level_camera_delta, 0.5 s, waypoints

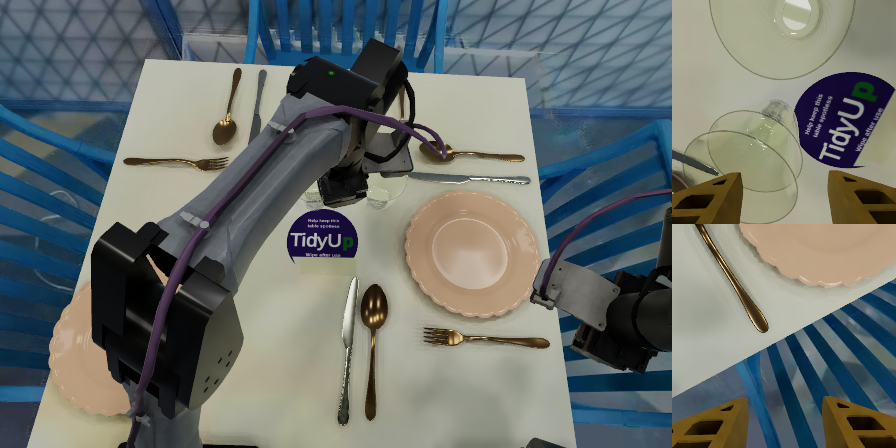R 316 537 92, 6 98 16, 48 -17 86, 34. L 2 560 306, -3 98 21, 22 21 -95, 39. Camera 698, 0 92 38, 100 0 0

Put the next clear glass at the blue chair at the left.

R500500500 L477491496500490501501
